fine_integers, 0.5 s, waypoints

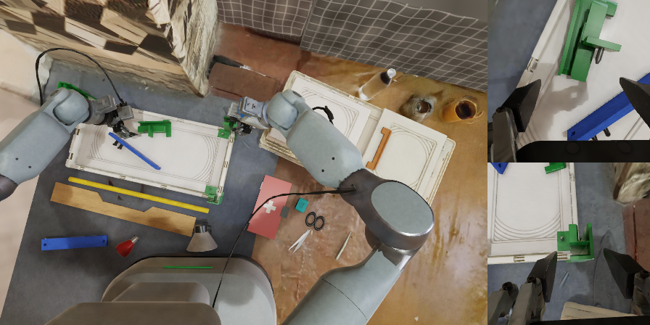R 525 -151 210, 11 48 -87, 98 -22 1, 53. L 543 244 107, 5 -22 -98, -95 -30 2, 85. Camera 303 -199 1137, 9 2 -100, 0 -100 -2
52500,-15094,20987,-21552,-17290,-5791,5293,54306,24446,10687,24109,-17599,2528,8506

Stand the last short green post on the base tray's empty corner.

52491,-15095,20982,-21563,-17285,-5810,5320,54681,24181,10304,22665,-21917,-142,8532
